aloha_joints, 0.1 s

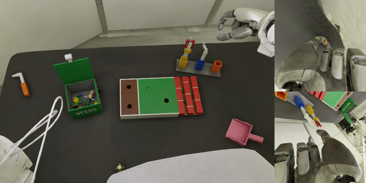R joints 101 -42 -20 60 -59 10 -4, 657 -232 228, 19 46 -87, -94 33 -3, 28, tips -49 -72 197, -46 -107 197, -28 -73 100, -8 -77 94, 10 -85 84. L joints 122 -20 -112 114 28 -31 -20, 204 480 22, -35 -3 -94, -8 100 0, 14, tips -46 81 191, -45 103 189, -28 77 99, -7 79 94, 11 86 83. Camera 174 71 766, 45 -2 -89, -4 -100 0
[2.123, -0.344, -1.959, 1.989, 0.491, -0.546, -0.341, 0.15, -0.046, 0.081, 0.191, -0.045, 0.103, 0.189, -0.028, 0.077, 0.099, -0.007, 0.079, 0.094, 0.011, 0.086, 0.083, 1.763, -0.726, -0.350, 1.053, -1.025, 0.177, -0.062, 0.29, -0.049, -0.072, 0.197, -0.046, -0.107, 0.197, -0.028, -0.073, 0.100, -0.008, -0.077, 0.094, 0.010, -0.085, 0.084]

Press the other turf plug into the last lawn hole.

[2.126, -0.346, -1.963, 1.990, 0.485, -0.541, -0.332, 0.00, -0.046, 0.081, 0.191, -0.045, 0.103, 0.189, -0.028, 0.077, 0.099, -0.007, 0.079, 0.094, 0.011, 0.086, 0.083, 1.763, -0.726, -0.350, 1.053, -1.025, 0.177, -0.062, 0.32, -0.049, -0.072, 0.197, -0.046, -0.106, 0.197, -0.028, -0.073, 0.100, -0.008, -0.077, 0.094, 0.010, -0.085, 0.084]
